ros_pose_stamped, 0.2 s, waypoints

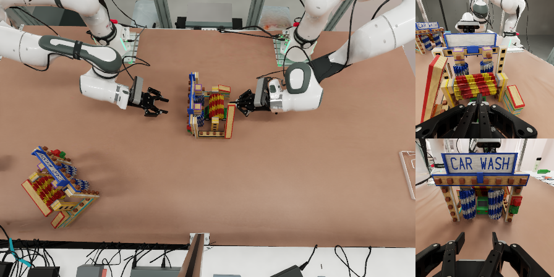R 396 -178 99, 0 87 -50, 100 0 0, 60. L 399 135 139, -20 -86 -48, -98 22 2, 0. Camera 839 24 935, -32 0 -95, -1 100 0
right_pose: {position: {x: 0.3960, y: -0.1784, z: 0.0988}, orientation: {x: -0.612, y: -0.612, z: -0.353, w: 0.356}}
right_gripper: {position: 0.0595}
left_pose: {position: {x: 0.3992, y: 0.1346, z: 0.1391}, orientation: {x: 0.542, y: -0.667, z: 0.314, w: 0.404}}
left_gripper: {position: 0.0005}

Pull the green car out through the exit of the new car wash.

right_pose: {position: {x: 0.3959, y: -0.1789, z: 0.0989}, orientation: {x: -0.613, y: -0.612, z: -0.352, w: 0.355}}
right_gripper: {position: 0.0601}
left_pose: {position: {x: 0.3968, y: 0.1254, z: 0.1172}, orientation: {x: 0.572, y: -0.623, z: 0.360, w: 0.394}}
left_gripper: {position: 0.0421}
